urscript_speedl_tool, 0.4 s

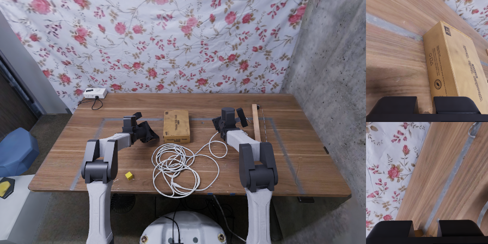R 151 734 727, 2 45 89, 39 82 -42, 5. L -155 812 677, 55 52 66, 75 -65 -12, 0. Camera 837, -1 71 70, 100 2 0

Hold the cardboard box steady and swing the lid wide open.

speedl(in_tool([-0.117, 0.000, 0.016, 0.01, -0.04, 0.27]), a=5) # right
rq_move(250) # right
speedl(in_tool([-0.003, 0.010, 0.007, 0.00, 0.00, -0.01]), a=5) # left
rq_move(255) # left
